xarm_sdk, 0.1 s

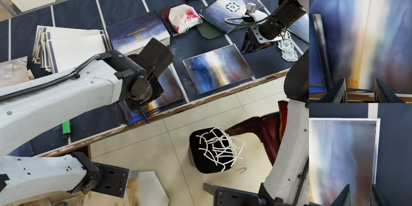R 486 -201 48, -4 30 -95, 48 -83 -28, 22. L 261 109 73, 28 6 -96, 62 -77 14, 31. Camera 58 1 562, 34 15 -93, 17 -98 -9
right.set_servo_cartesian([486.3, -201.2, 47.7, -163.4, -6.8, 28.3])
right.set_gripper_position(189)
left.set_servo_cartesian([261.1, 109.1, 72.8, 171.8, -14.7, 41.0])
left.set_gripper_position(272)

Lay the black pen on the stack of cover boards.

right.set_servo_cartesian([486.0, -200.2, 50.1, -163.4, -7.0, 28.1])
right.set_gripper_position(185)
left.set_servo_cartesian([238.9, 139.6, 61.4, 179.6, -17.5, 42.7])
left.set_gripper_position(275)
